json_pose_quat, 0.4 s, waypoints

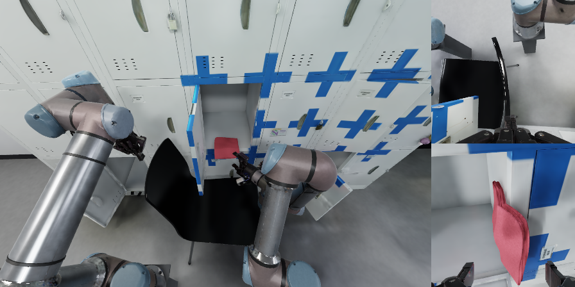R 575 -105 169, 77 63 -14, -20 2 -98, 87. L 361 280 472, -10 -25 -96, 4 97 -25, 0. Camera -51 -15 982, 68 1 -73, -1 -100 -2
{"right": {"position": [0.575, -0.105, 0.169], "rotation": [0.612, -0.657, 0.371, -0.237], "gripper": 0.087}, "left": {"position": [0.361, 0.280, 0.472], "rotation": [0.046, -0.024, -0.991, 0.125], "gripper": 0.000}}

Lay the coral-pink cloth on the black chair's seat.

{"right": {"position": [0.577, -0.104, 0.156], "rotation": [0.573, -0.657, 0.413, -0.262], "gripper": 0.088}}
